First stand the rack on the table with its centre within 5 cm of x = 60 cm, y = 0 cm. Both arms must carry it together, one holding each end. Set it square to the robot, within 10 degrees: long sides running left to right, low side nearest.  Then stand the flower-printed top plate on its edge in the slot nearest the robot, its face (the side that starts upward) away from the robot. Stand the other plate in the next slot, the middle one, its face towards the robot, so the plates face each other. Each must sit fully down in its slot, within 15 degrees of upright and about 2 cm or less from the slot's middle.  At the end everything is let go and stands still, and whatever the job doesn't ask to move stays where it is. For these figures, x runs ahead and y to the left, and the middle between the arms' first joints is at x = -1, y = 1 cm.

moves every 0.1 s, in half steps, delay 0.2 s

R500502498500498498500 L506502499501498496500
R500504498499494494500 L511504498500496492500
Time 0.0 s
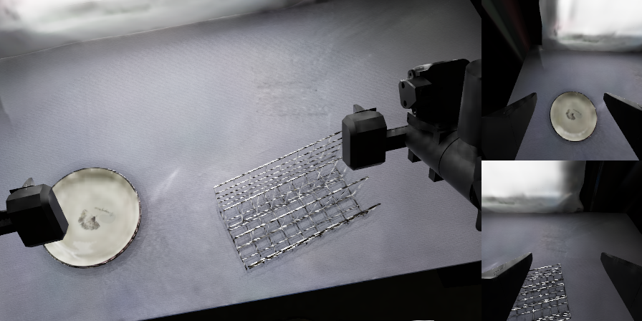C570 R549620312481563576597502524086 L428621282481564574597500525087

R501508496500490490500 L519508498501494486500
R501510496501486486500 L525508499502490482500
R501510496501486486500 L525512499501490484500
R499508496500486488500 L527510499501490484500
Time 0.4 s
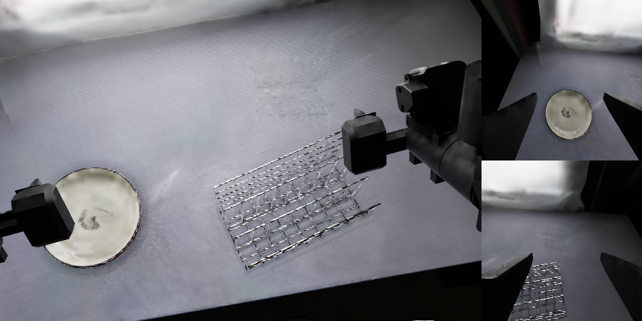C570 R550622312480564574595496529086 L432623281483565574595492529087

R499510494500486488500 L527510497500490482500
R499510494501486486500 L529510498500492482500
R501510494501486486500 L525510497499492484500
R501508494500486488496 L525510497499490484500
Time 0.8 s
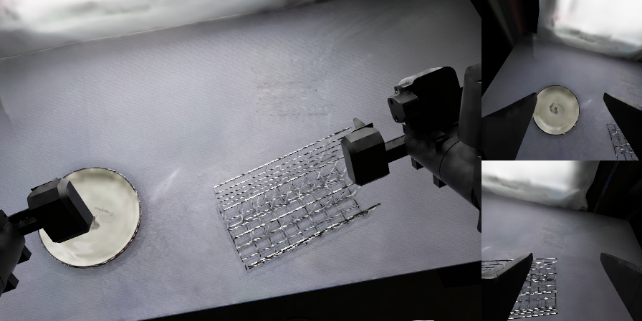C570 R550624311479566572591487539086 L437625281486567573591481536087

R501510494500486488500 L527510497500490482500
R499512494501484486500 L527510497500490482500
R499510494501486486500 L527510497501490484500
R499510494500486488500 L527510497499490484495
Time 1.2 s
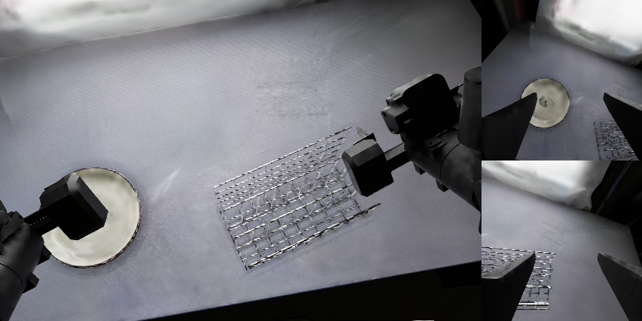C570 R550626310478567570585479548082 L442627281489569571586471542087

R501510494500486488500 L527510495499490484495
R501510496500484488500 L527510497500490482500
R501510496502484488500 L527512497499490484500
R499512494502484488500 L527510497499488484500
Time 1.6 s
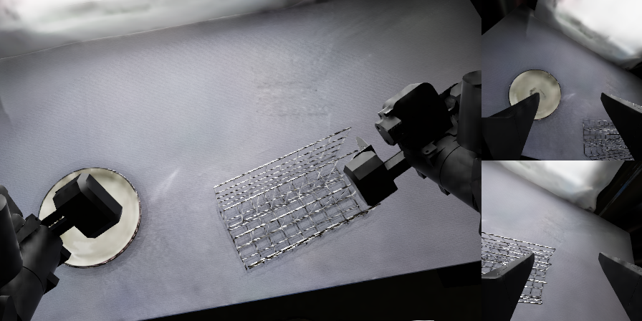C570 R550628309477569568578471556082 L448629280492571570579462548082

R499512494500486488500 L529510498499490484500
R501510494500486488500 L529512498497490483500
R501510494500484488500 L527512497497488483500
R500506498502490492500 L516506499498492489500
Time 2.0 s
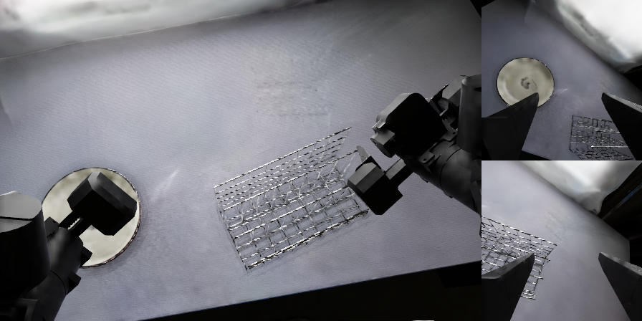C570 R550630308475571566569465563082 L453631279495572569570454554082

R500506498502490492500 L516506499500492490500
R499508496502488492500 L523510499498492487500
R501510494502486488500 L529512496497490485500
R499512494500484488500 L527510497497488483500
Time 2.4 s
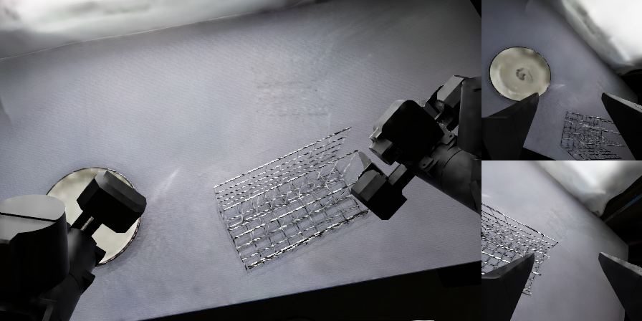C570 R550632307474572565561461568082 L458633279496573568563449559082

R499508496502490492500 L517508497498492489500
R498506498501490494495 L518508500498492489500
R501508496502488492495 L523510499498490487500
R501510494502484490500 L529510498499490485500
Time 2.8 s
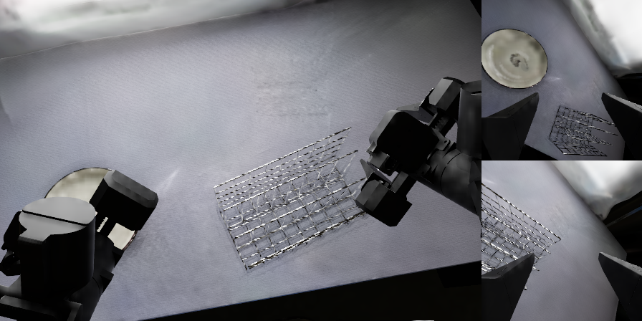C570 R550634306473573563554457573079 L462634278498575566555445563082

R499510494502484488500 L527512497497488485500
R501506496502490492500 L519508498498492489500
R501506496502490492500 L519508498498492489495
R499508496502486492500 L523510497498490487495
